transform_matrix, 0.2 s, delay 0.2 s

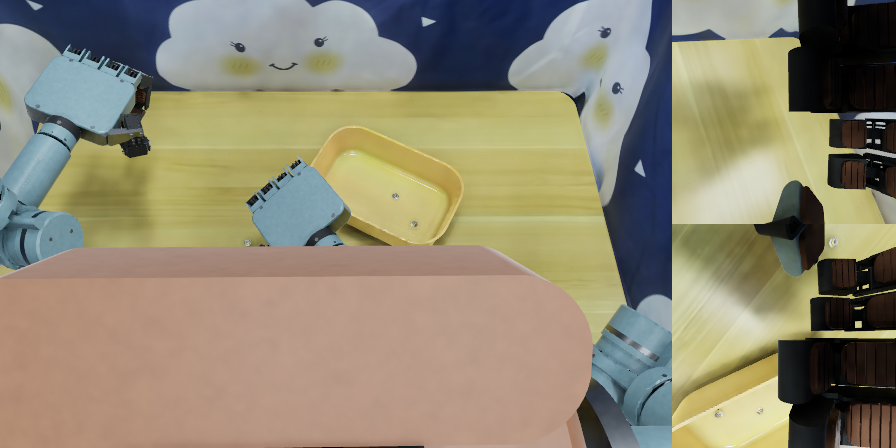R 369 43 91, 6 -22 -97, -98 -19 -1, 7, tips -69 -82 98, -69 -100 105, -44 -103 97, -14 -82 62, 5 -92 52. L 508 274 167, 2 15 -99, 100 9 4, 21, tips -72 82 101, -70 109 105, -48 122 106, -12 82 60, 8 91 52. Camera 8 -14 846, 44 -2 -90, -1 -100 1
right matrix: 0.180 -0.982 0.056 0.369 -0.957 -0.188 -0.222 0.043 0.229 -0.013 -0.973 0.091; gripper: 0.007; thumb: -0.069 -0.082 0.098; index: -0.069 -0.100 0.105; middle: -0.044 -0.103 0.097; ring: -0.014 -0.082 0.062; little: 0.005 -0.092 0.052
left matrix: -0.097 0.995 0.021 0.508 0.984 0.093 0.154 0.274 0.151 0.036 -0.988 0.167; gripper: 0.021; thumb: -0.072 0.082 0.101; index: -0.070 0.109 0.105; middle: -0.048 0.122 0.106; ring: -0.012 0.082 0.060; little: 0.008 0.091 0.052

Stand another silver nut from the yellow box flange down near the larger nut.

right matrix: 0.289 -0.950 0.121 0.358 -0.930 -0.308 -0.200 0.063 0.227 -0.055 -0.972 0.084; gripper: 0.005; thumb: -0.070 -0.081 0.099; middle: -0.044 -0.103 0.098
left matrix: -0.098 0.995 0.021 0.508 0.984 0.094 0.154 0.274 0.151 0.036 -0.988 0.167; thumb: -0.072 0.082 0.100
